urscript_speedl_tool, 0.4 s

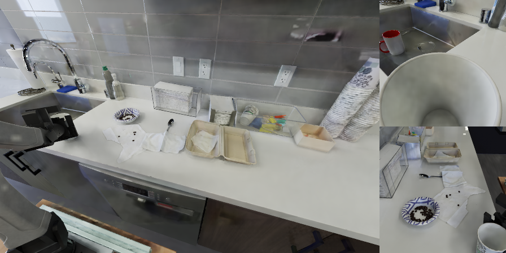R -585 450 505, -44 39 81, 88 1 47, 65. Camera 482, 2 61 80, 100 -3 0

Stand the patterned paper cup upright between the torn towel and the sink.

speedl(in_tool([0.001, -0.005, 0.001, 0.00, 0.00, 0.00]), a=5)
rq_move(38)
